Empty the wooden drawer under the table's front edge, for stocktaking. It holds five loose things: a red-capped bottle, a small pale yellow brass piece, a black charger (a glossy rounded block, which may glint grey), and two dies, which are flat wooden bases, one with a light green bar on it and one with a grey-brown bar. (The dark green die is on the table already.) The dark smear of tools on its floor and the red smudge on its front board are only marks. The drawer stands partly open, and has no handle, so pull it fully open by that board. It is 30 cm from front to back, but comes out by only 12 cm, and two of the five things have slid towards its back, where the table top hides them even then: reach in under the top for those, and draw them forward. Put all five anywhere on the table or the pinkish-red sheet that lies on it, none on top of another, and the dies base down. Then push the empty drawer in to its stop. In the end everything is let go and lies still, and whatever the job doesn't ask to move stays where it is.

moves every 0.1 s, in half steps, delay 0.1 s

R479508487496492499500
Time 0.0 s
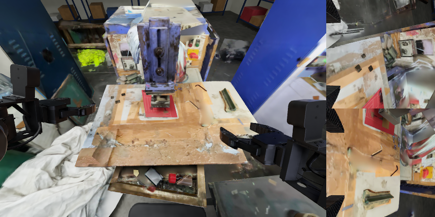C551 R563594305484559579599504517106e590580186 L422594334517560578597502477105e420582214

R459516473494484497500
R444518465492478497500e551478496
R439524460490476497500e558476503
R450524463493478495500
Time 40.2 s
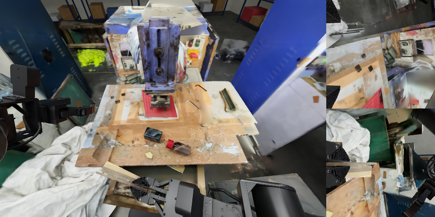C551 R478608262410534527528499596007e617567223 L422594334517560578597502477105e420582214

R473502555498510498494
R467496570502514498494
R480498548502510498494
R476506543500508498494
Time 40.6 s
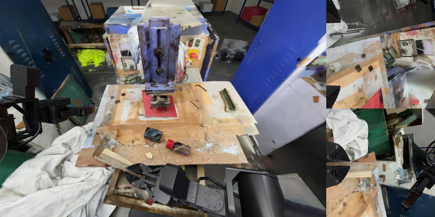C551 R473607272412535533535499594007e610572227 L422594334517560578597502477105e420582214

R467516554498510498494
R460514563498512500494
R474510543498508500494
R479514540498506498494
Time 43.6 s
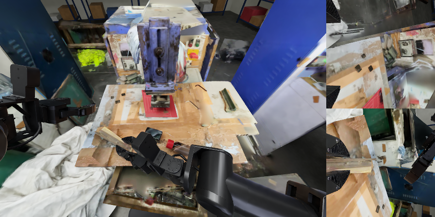C551 R461613296420536549552499586024e591581232 L422594334517560578597502477105e420582214

R549482450501526504500
R527490463499514504500
R524500457498514504500
R540498455501524504500
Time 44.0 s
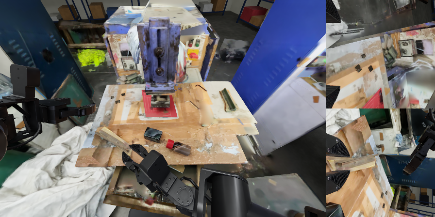C551 R470611290428534561565498576024e596582220 L422594334517560578597502477105e420582214

R534504442499520504500
R535512444499520504500
R541516447501526504500
R533522448498520502500
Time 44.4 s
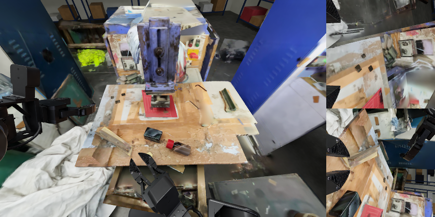C551 R479611282440530574577498563024e599581209 L422594334517560578597502477105e420582214

R534532454496520501500
R545536461496528501500
R533536462494520499500e489496448
R527538475494520499500
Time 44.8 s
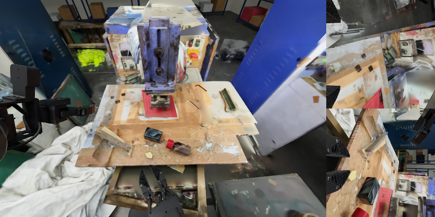C551 R487616275453530583587499550024e599580199 L422594334517560578597502477105e420582214

R542546489492528499500
R532540488492522497500
R530538500494522499500
R539542513494526499500
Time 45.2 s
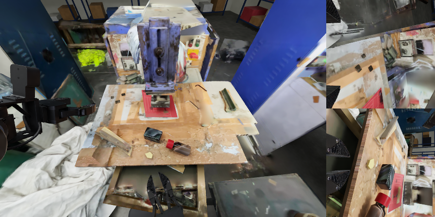C551 R495625272468535588594500534024e595580192 L422594334517560578597502477105e420582214

R531540510492520499500
R525528513496520499500
R526524517498522500500
R520522515496520499500
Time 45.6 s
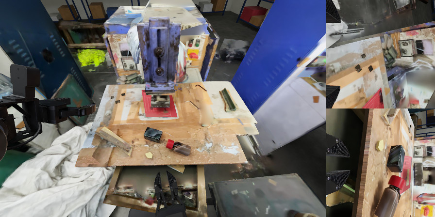C551 R502632275483538591598500518024e590581189 L422594334517560578597502477105e420582214

R517518512496516499500
R511510511500512500500
R511508511500510500500
R507506509500510500500
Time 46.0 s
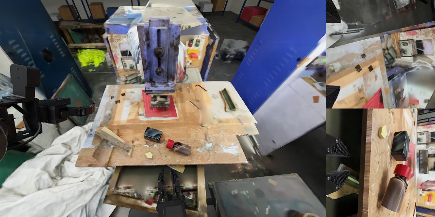C551 R506635278493539592600499508024e585582189 L422594334517560578597502477105e420582214

R507506509500510500500
R505506509500508500500
R507504511500508500500
R505502511500508500500
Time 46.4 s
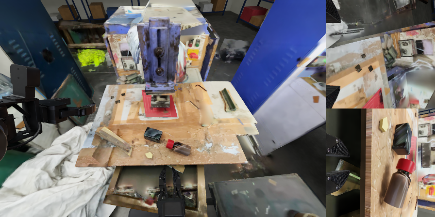C551 R508637279500540592600498501024e583583189 L422594334517560578597502477105e420582214

R501500506
hold
hold
R498496502
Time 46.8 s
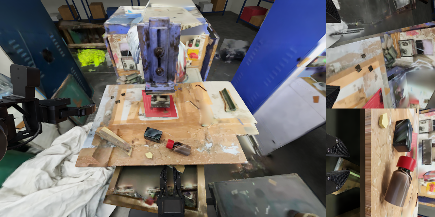C551 R508637280502540592600498499024e580584189 L422594334517560578597502477105e420582214

R498496502
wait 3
R501500504500512498500
R505504507499522496500
R508510515500526498500
R517514524502526496500
R519516541502522498500
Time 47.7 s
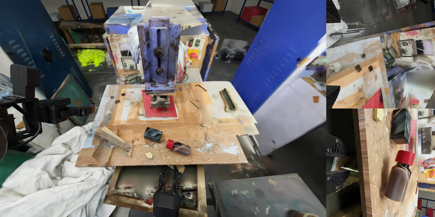C551 R510638283517539590598496483024e572585190 L422594334517560578597502477105e420582214

R519518553504518502500
R520516549504516502500e478510544
R517516539500514502500e485510540
R505506523500506500475
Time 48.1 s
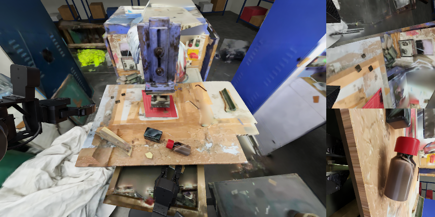C551 R514641291528538588595498470024e565587195 L422594334517560578597502477105e420582214

R501500506500500500475
R500502498500500500484
R502504498500500500494
R500504498500500500494
